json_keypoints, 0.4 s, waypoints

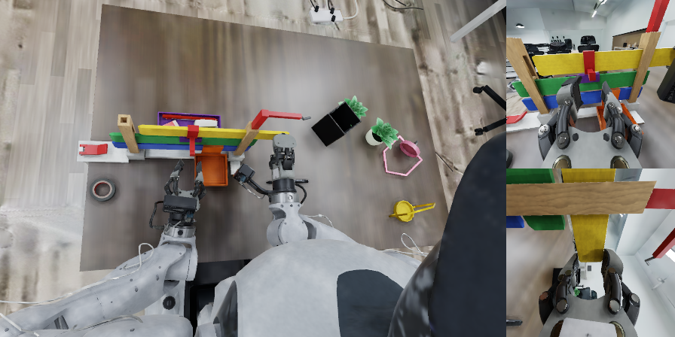R 395 -64 186, 100 0 0, 0 0 100, 43. L 332 166 158, 96 -14 24, -14 -99 -3, 33. Camera 141 208 875, 24 -26 -94, -6 -96 26
{"right": {"points": [274.6, -64.6, 185.7, 394.7, -64.4, 154.5, 394.4, -64.6, 218.0]}, "left": {"points": [216.4, 183.3, 129.2, 328.0, 140.0, 156.9, 335.3, 192.8, 158.6]}}

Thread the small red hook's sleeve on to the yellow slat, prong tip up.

{"right": {"points": [274.1, -52.8, 185.6, 394.1, -52.7, 176.2, 394.0, -52.8, 196.2]}, "left": {"points": [216.5, 183.3, 129.3, 328.1, 139.8, 157.1, 335.5, 193.2, 158.8]}}
